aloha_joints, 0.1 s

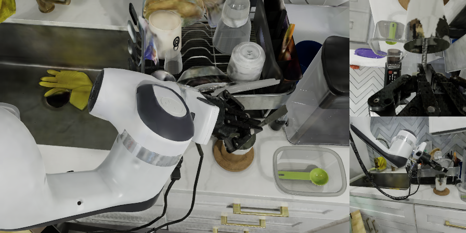R joints 10 3 -28 -126 -99 158 116, 631 -217 383, 59 -59 -54, 71 71 0, 11. Camera 313 -261 963, 35 29 -89, 64 -77 1
[0.183, 0.048, -0.485, -2.205, -1.727, 2.755, 2.030, 0.13]

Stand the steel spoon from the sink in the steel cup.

[0.182, 0.048, -0.485, -2.204, -1.727, 2.756, 2.030, 0.51]
